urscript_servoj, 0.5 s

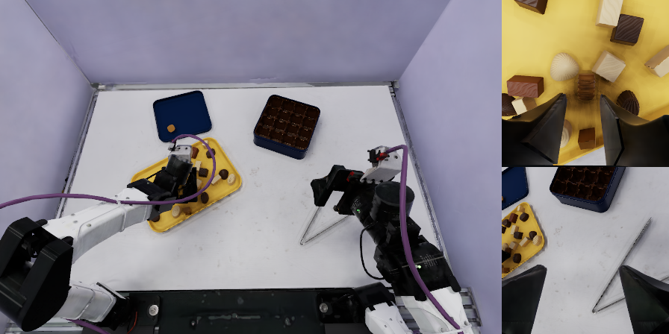R joints 12 42 42 -27 -1 24, 261 -229 216, 86 20 -46, 3 -93 -36, 86. L joints -30 95 50 -15 -17 -24, 323 161 27, 56 1 -83, -1 -100 -2, 38. Camera 25 -43 803, 44 1 -90, -1 -100 -1
servoj([0.2131, 0.7339, 0.7307, -0.4754, -0.0168, 0.4151]) # right
rq_move(0) # right
servoj([-0.5189, 1.6642, 0.8702, -0.2586, -0.2895, -0.4265]) # left
rq_move(144) # left

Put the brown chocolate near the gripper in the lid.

servoj([-0.5215, 1.6759, 0.8611, -0.2130, -0.2867, -0.4194]) # left
rq_move(143) # left
